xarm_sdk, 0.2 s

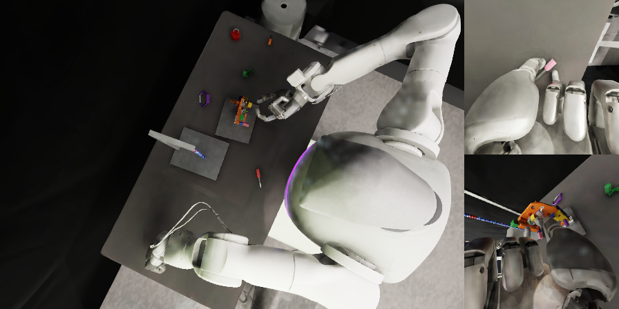R 378 -167 203, 94 30 -15, 28 -95 -14, 20, tips -50 -73 198, -47 -98 196, -29 -70 100, -9 -76 95, 8 -85 85. L 449 512 16, -38 30 -87, 62 79 0, 25, tips -45 80 193, -44 113 194, -23 78 97, -4 79 90, 17 85 83. Camera 347 107 1089, 4 -9 -100, -90 -44 0
right.set_servo_cartesian([378.5, -167.5, 202.9, -137.6, -78.1, -25.0])
right.set_gripper_position(178)
right.move_thumb(-50.1, -72.8, 197.6)
right.move_index(-47.1, -97.8, 196.4)
right.move_middle(-29.2, -70.3, 100.1)
right.move_ring(-9.1, -75.6, 95.2)
right.move_little(8.5, -85.0, 84.8)
left.set_servo_cartesian([449.1, 511.6, 16.1, 179.8, -29.3, 141.9])
left.set_gripper_position(219)
left.move_thumb(-45.4, 79.8, 193.4)
left.move_index(-43.7, 113.1, 193.5)
left.move_middle(-23.4, 77.7, 97.2)
left.move_ring(-3.7, 78.7, 90.5)
left.move_little(16.5, 85.3, 83.2)

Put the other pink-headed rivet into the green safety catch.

right.set_servo_cartesian([378.6, -167.5, 202.9, -137.3, -78.1, -25.4])
right.set_gripper_position(193)
right.move_thumb(-49.9, -73.2, 197.5)
right.move_index(-46.9, -97.4, 196.2)
left.set_servo_cartesian([447.2, 509.0, 14.7, 178.5, -30.0, 142.0])
left.set_gripper_position(229)
left.move_middle(-23.5, 77.7, 97.1)
